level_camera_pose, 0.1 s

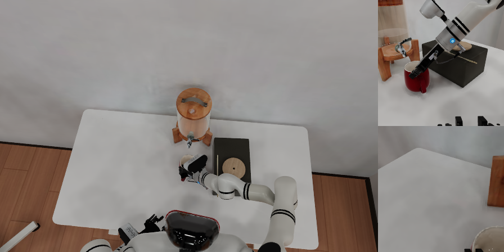R -31 1269 412, -52 71 47, 77 15 62, 10. L -106 1204 162, 62 51 59, 69 0 -72, 27. Camera 1361, 0 90 44, 100 0 0
R492817353448571547577515562010 L474801291562551559569500428027

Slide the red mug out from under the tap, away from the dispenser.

R491817344448571547577515562000 L474801291562551559569500428028
